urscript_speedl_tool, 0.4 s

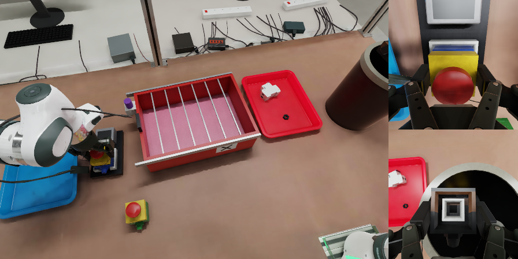R 641 467 547, -6 90 44, 99 1 12, 63. L -344 714 286, 0 100 1, 99 0 14, 63. Camera 790, -1 88 48, 100 1 0

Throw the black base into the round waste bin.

speedl(in_tool([-0.008, 0.014, 0.025, 0.00, 0.01, -0.02]), a=5) # right
rq_move(184) # right
speedl(in_tool([0.000, 0.000, 0.000, 0.00, 0.00, 0.00]), a=5) # left
rq_move(186) # left
